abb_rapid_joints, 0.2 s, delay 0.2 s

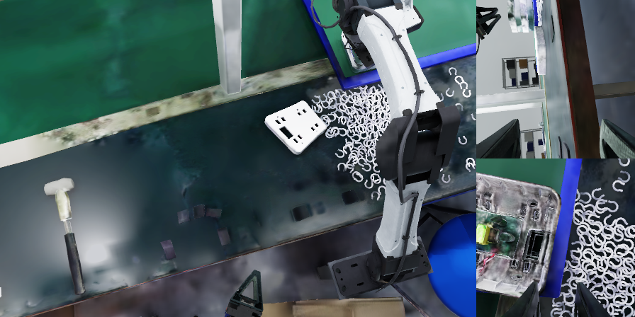R joints -3 124 118 -81 28 76, 425 -407 152, 3 -47 -88, -98 -18 5, 26. L joints -109 125 29 66 -71 63, 48 -42 22, 80 -58 -17, -13 11 -99, 56. Camera 56 -10 1047, 24 -7 -97, -27 -96 0
T_ROB_R: MoveAbsJ [-2.8,123.8,117.8,-80.7,27.6,75.6], vmax, fine, tool0;
T_ROB_R: g_MoveTo 26.1;
T_ROB_L: MoveAbsJ [-108.8,124.8,29.1,66.3,-70.7,62.7], vmax, fine, tool0;
T_ROB_L: g_MoveTo 55.9;

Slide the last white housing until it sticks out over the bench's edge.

T_ROB_R: MoveAbsJ [7.8,109.8,92.0,-67.4,10.1,45.0], vmax, fine, tool0;
T_ROB_R: g_MoveTo 26.4;
T_ROB_L: g_MoveTo 56.4;
